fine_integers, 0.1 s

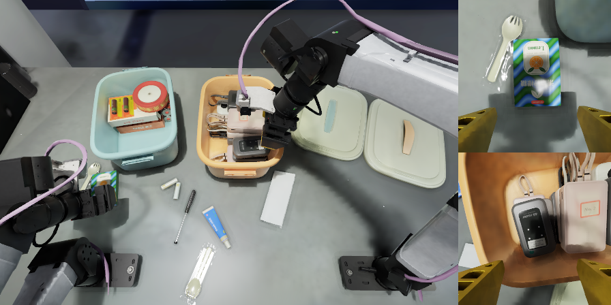R 303 -63 175, 8 30 -95, 99 -11 5, 72. L 154 371 72, 45 9 -89, 20 -98 0, 82. Camera -8 23 608, 49 1 -87, 1 -100 0
30254,-6260,17463,-21845,-19814,-3913,7227,15428,37115,7209,-29964,-3087,-7204,8176

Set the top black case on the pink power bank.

30279,-1963,16057,-19453,-21845,-3697,7142,15986,37261,7415,-29754,-3167,-7683,8088
